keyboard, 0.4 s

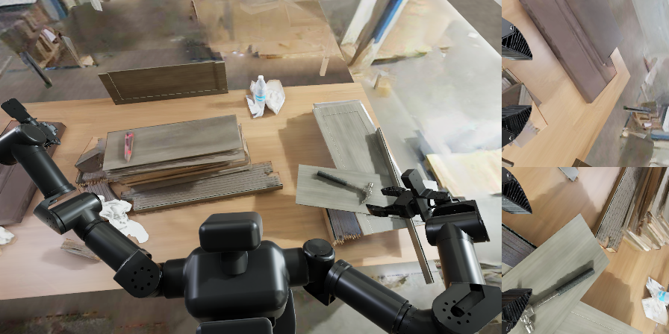R 437 911 454, -44 74 50, 76 1 65, 87. L -832 804 690, -59 64 49, 64 0 77, 55. Camera 1289, -2 83 55, 100 2 0

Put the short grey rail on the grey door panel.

R> a17 r13 s9 q4 z3
